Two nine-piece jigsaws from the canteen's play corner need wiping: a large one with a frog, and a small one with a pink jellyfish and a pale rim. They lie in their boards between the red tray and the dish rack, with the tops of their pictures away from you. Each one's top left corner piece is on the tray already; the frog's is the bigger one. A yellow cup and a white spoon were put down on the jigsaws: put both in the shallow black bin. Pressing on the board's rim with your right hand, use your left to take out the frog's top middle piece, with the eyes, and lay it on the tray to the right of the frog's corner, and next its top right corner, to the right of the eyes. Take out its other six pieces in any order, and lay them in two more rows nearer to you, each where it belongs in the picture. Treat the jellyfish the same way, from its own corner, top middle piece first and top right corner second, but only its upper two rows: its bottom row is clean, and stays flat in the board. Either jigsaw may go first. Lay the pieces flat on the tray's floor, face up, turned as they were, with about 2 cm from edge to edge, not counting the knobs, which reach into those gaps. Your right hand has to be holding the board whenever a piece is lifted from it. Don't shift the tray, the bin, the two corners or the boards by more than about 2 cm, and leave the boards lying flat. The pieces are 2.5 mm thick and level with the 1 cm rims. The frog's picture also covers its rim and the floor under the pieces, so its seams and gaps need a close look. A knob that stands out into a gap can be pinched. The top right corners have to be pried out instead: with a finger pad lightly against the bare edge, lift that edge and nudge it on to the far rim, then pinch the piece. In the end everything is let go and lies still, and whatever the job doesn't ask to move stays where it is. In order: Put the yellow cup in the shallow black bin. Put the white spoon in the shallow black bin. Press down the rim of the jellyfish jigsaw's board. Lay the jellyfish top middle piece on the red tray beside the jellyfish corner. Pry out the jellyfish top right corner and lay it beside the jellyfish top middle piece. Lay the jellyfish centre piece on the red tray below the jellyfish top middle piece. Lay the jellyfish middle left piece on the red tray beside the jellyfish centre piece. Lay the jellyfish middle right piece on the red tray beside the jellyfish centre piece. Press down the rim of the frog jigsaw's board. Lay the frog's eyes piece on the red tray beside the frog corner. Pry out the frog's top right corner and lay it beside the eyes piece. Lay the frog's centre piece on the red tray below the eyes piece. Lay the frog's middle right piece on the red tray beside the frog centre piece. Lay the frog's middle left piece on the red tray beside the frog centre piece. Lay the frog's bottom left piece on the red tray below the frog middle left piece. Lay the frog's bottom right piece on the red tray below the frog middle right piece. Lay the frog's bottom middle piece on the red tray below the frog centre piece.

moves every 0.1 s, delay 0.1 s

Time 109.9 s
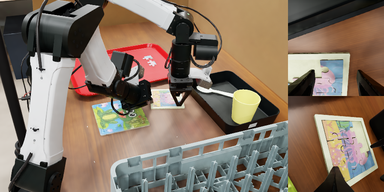C535 R505642439559563551580445476000 L527640435500600499503499400051

R496506488 L502499501
R495507487 L501499501
R496507488 L502499501
R496507487 L501499501
R496507487 L502499501
R496507487 L501499501
R496507487
R496507487
R496507487
R496507487
R496507487
R496507487 L502500501
R496507487 L504501501
R496507487 L503502501
R496507487 L500506502501500501500
R496507487 L497511502501500503500
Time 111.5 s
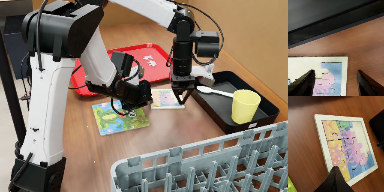C535 R505642439559563551580445476000 L529639435503600499503499400051

R495507487 L495513502501500504500
R495507487 L495515501501500504500
R496507487 L495518501501500505500
R496507487 L494520501501500506500
R495507487 L494523501501500506500
R496507488 L492526502501500507500
R496507487 L492525502501500507500
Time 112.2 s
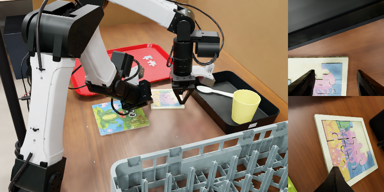C535 R505642438559563551580445476000 L529639435502600500503500400051

R496507487 L493522502501500506500
R495507487 L493520501501500505500
R496507487 L494519501501500505500
R496507487 L493519502501500506500
R496507487 L492519501501500506500
R496507487 L494516501501500504500
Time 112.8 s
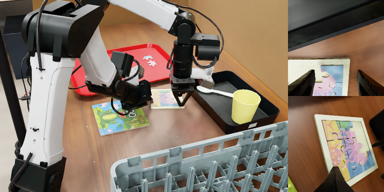C535 R505642438559563551580445476000 L528642435499600500503500400051

R496507487 L497509501
R496507487 L497505501
R496507487 L496504501
R495507487 L497504500
R495507487 L497503500
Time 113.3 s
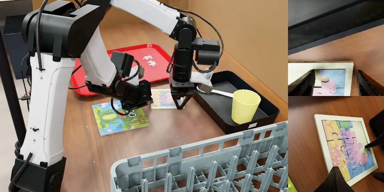C535 R505642438559563551580445476000 L527644435497600501503501400051

R496507487 L497503500
R496507487 L497502500
R496507488 L498502500
R495507488 L498502500
R496507487 L498502500
R496507487 L498502500
R495507487 L498502500
R495507488 L498502500
R496507487 L498502500500500501495
R496507487 L498502500500500501495
R496507488 L498501499499500501491
R495507487 L499501499499500501491
R496506488 L499501498499500501491
R496507487 L500502500499500500491
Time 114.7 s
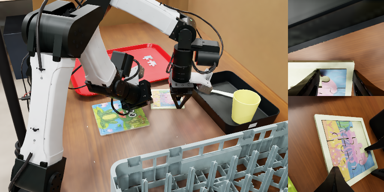C535 R505642438559563551580445476000 L527644435498600502502502400039

R496507487 L500501501499500500491
R496507488 L499501502499499501491
R496507487 L498502502499499501495
R496506488 L500501502499500501495
R496507488 L499501502500500501495
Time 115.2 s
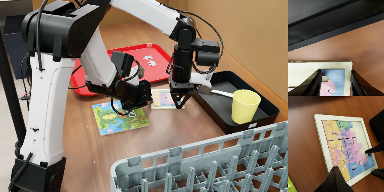C535 R505642438559563551580445476000 L527644435498600502502502400036

R496507488 L500501502500500500506
R496507487 L500501502
R496507487 L500501502
R496507487 L499501502
R495507488 L499501502
R495507487 L499501502
R496506488 L499501502
R496507488 L500502502500500501514
R496507488 L500502502
